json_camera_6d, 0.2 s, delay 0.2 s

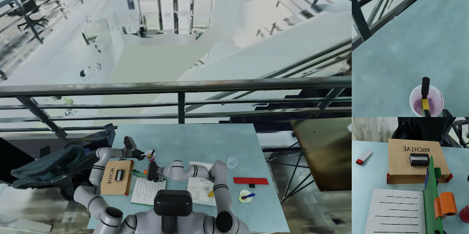R -136 363 1047, -45 37 81, 11 -88 46, 3. L -232 267 1185, 51 22 83, 55 66 -51, 25. Camera 1233, -3 -62 -78
{"right": {"position": [-0.136, 0.363, 1.047], "rotation": [-0.885, -0.301, -0.357, 0.114, -0.880, 0.460], "gripper": 0.003}, "left": {"position": [-0.232, 0.267, 1.185], "rotation": [0.664, -0.715, -0.219, 0.546, 0.664, -0.511], "gripper": 0.025}}

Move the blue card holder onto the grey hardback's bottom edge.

{"right": {"position": [-0.136, 0.363, 1.047], "rotation": [-0.885, -0.299, -0.357, 0.113, -0.881, 0.459], "gripper": 0.000}, "left": {"position": [-0.283, 0.281, 1.152], "rotation": [0.742, -0.576, -0.343, 0.352, 0.771, -0.531], "gripper": 0.026}}
